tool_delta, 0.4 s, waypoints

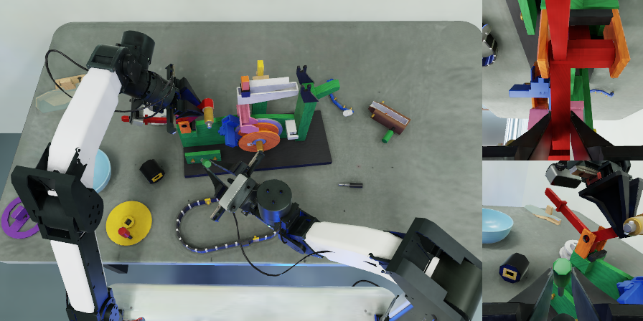R -72 684 308, -75 15 64, 59 -27 76, 15. L -98 660 435, 69 72 6, -10 1 100, 14. Camera 851, -1 90 43, 100 1 0

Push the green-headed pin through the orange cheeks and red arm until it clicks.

R521473518490520448485 L500500500500500500486
